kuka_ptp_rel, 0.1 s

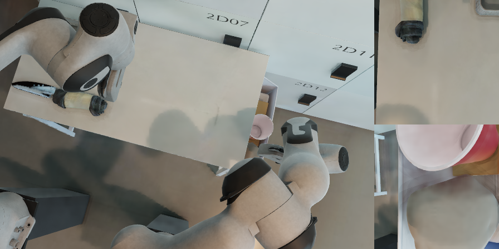R joints -43 48 1 -113 29 130 -21, 386 -521 -65, -6 57 -82, -4 -82 -57, 75. L joints -35 0 2 -116 0 116 -78, 463 -50 352, 0 1 -100, 100 0 0, 76. Camera 209 -278 1346, 15 4 -99, 25 -97 0

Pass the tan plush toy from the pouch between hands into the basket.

R: PTP_REL {A1 0.09, A2 0.91, A3 0.35, A4 0.10, A5 0.31, A6 0.74, A7 -0.15}
R: GRIP(77.9)
L: GRIP(77.8)
